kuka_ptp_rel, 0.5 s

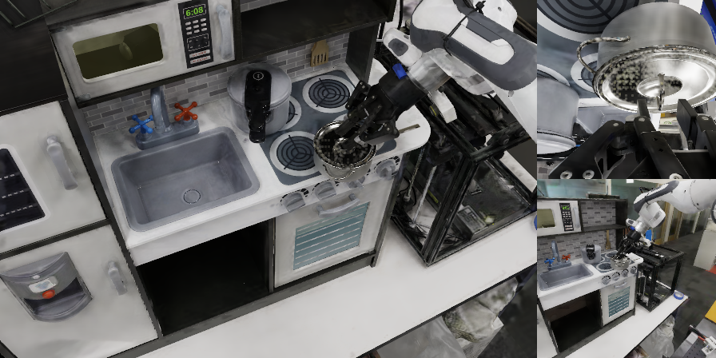R joints 15 14 -26 -101 51 103 -111, 633 79 603, 8 68 -73, -99 13 1, 32. Camera 58 501 1399, 55 -25 -80, -41 -91 0

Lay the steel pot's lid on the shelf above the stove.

PTP_REL {A1 -0.49, A2 0.30, A3 0.41, A4 0.44, A5 -0.19, A6 -0.41, A7 0.13}
GRIP(0.0)
